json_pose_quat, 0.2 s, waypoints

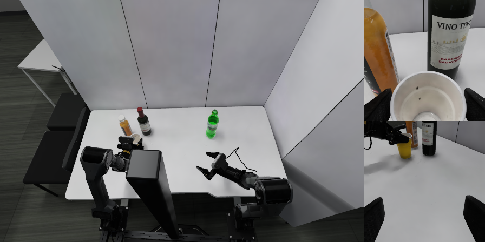R 233 -127 165, 55 78 -31, 82 -58 -1, 83. L 401 254 92, 90 -11 -42, -12 -99 0, 72. Camera -171 -41 1096, 57 2 -82, 0 -100 -2
{"right": {"position": [0.233, -0.127, 0.165], "rotation": [0.275, -0.719, -0.368, -0.521], "gripper": 0.083}, "left": {"position": [0.401, 0.254, 0.092], "rotation": [0.030, 0.841, -0.051, 0.538], "gripper": 0.072}}

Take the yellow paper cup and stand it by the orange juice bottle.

{"right": {"position": [0.234, -0.128, 0.165], "rotation": [0.275, -0.720, -0.367, -0.521], "gripper": 0.084}, "left": {"rotation": [0.030, 0.840, -0.051, 0.540], "gripper": 0.069}}
